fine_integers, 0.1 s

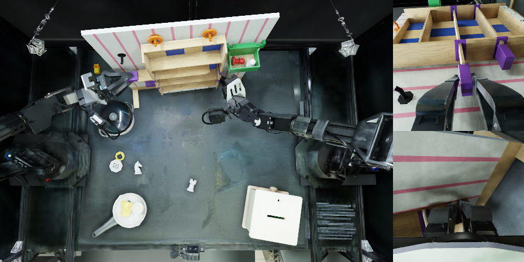R 265 -92 107, 71 52 -48, -40 -26 -88, 0. L 235 176 217, 32 -95 -5, -3 5 -100, 13. Camera 15 -2 855, 11 -1 -99, 0 -100 1
26491,-9234,10698,-18763,9821,-5605,0,23516,17630,21685,-3544,21059,-20039,1322

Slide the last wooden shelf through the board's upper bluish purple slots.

26312,-9547,9237,-19037,9876,-5678,0,23805,16747,21761,-3350,21030,-20030,0
